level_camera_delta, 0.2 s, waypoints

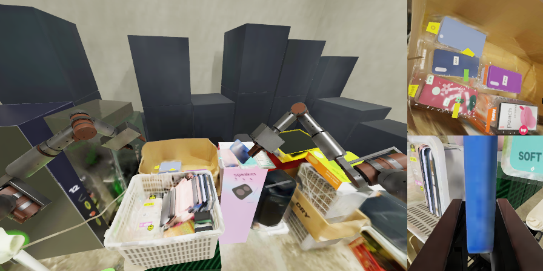R 240 411 557, -62 78 -10, 77 63 14, 9. L -352 394 622, 27 75 60, 83 -50 25, 72. Base. Camera 1416, 0 49 87, 100 0 0

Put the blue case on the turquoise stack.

R527501514500502508493 L500500500 B500500500
